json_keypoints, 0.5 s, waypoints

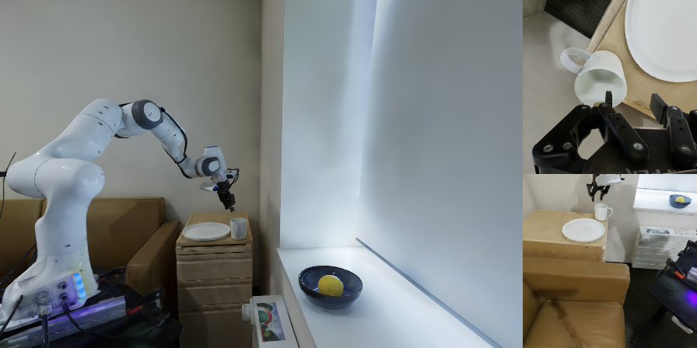R 752 119 351, 27 -7 -96, 25 97 0, 54. Camera -190 -855 713, 77 62 -13, 63 -78 1
{"arm": {"points": [719.6, 127.8, 465.8, 743.2, 83.5, 350.7, 761.7, 155.1, 350.7]}}

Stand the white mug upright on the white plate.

{"arm": {"points": [745.7, 120.3, 389.2, 769.5, 76.1, 274.2, 788.2, 147.2, 274.2]}}
